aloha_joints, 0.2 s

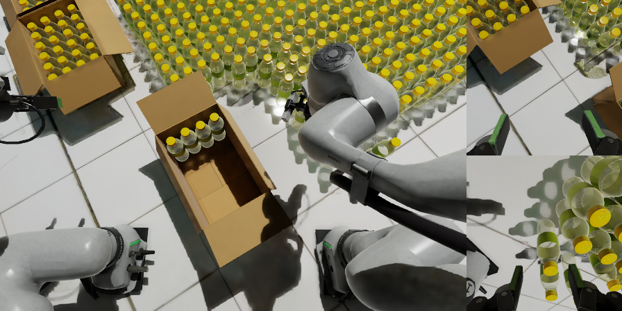R joints 30 -25 -5 -152 -15 115 -33, 323 -292 230, -8 -26 -96, 93 -37 2, 60. L joints 5 -63 7 -161 2 127 10, 349 446 403, 48 1 -88, 1 -100 0, 91. Camera 59 -45 929, 28 4 -96, 1 -100 -4
[0.081, -1.099, 0.119, -2.806, 0.044, 2.211, 0.172, 1.00, 0.521, -0.443, -0.095, -2.658, -0.270, 2.011, -0.574, 0.66]

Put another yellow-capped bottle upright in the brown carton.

[0.081, -1.099, 0.119, -2.806, 0.044, 2.211, 0.172, 1.00, 0.488, -0.522, -0.146, -2.737, -0.337, 2.023, -0.700, 0.66]
